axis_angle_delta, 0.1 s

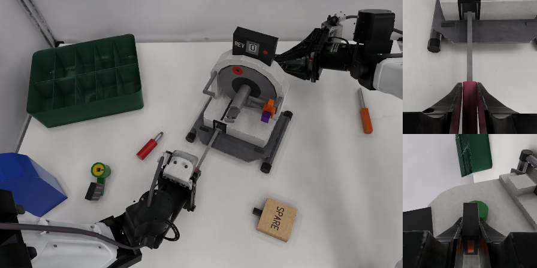R 490 -123 180, 40 88 -26, -10 -24 -97, 16. L 259 66 80, 89 -39 -25, -41 -91 0, 16. Camera -3 6 703, 50 7 -86, 4 -100 -5

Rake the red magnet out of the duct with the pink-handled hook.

right rotation: -0.83 0.55 0.09 0.1; gripper: 0.4
left position: 0.1 0.0 -0.1; rotation: 0.36 0.92 0.14 0.2; gripper: 0.0
